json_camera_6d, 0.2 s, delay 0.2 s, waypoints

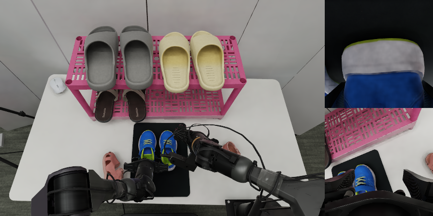R 113 105 740, -2 -7 100, 92 39 4, 96. L -60 208 827, 1 -16 99, -100 -4 1, 57. Camera 866, 1 -46 -89
{"right": {"position": [0.113, 0.105, 0.740], "rotation": [0.392, -0.918, -0.057, 0.920, 0.390, 0.044], "gripper": 0.096}, "left": {"position": [-0.060, 0.208, 0.827], "rotation": [-0.036, 0.986, 0.163, -0.999, -0.037, 0.006], "gripper": 0.057}}

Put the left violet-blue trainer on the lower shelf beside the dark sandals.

{"right": {"position": [0.112, 0.105, 0.740], "rotation": [0.393, -0.918, -0.057, 0.919, 0.391, 0.044], "gripper": 0.097}, "left": {"position": [-0.063, 0.169, 0.779], "rotation": [-0.036, 0.986, 0.163, -0.999, -0.036, -0.002], "gripper": 0.017}}
